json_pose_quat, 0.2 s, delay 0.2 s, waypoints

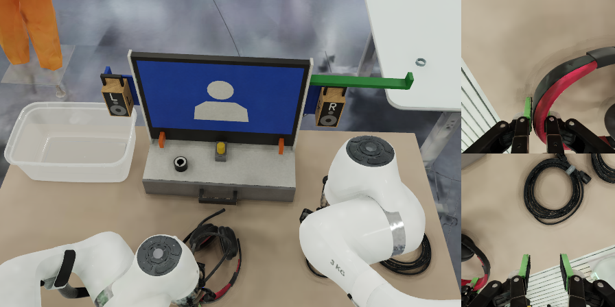R 382 -246 171, 0 1 -100, -42 -91 -1, 39. L 299 32 33, 8 -10 -99, 97 -22 10, 12. Camera 24 -54 1009, 58 2 -82, 3 -100 0
{"right": {"position": [0.382, -0.246, 0.171], "rotation": [0.003, -0.977, 0.214, 0.001], "gripper": 0.039}, "left": {"position": [0.299, 0.032, 0.033], "rotation": [0.062, 0.782, 0.620, 0.001], "gripper": 0.012}}

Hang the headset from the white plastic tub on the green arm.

{"right": {"rotation": [0.003, -0.977, 0.215, 0.001]}, "left": {"position": [0.299, 0.031, 0.017], "rotation": [0.064, 0.783, 0.619, 0.001], "gripper": 0.000}}
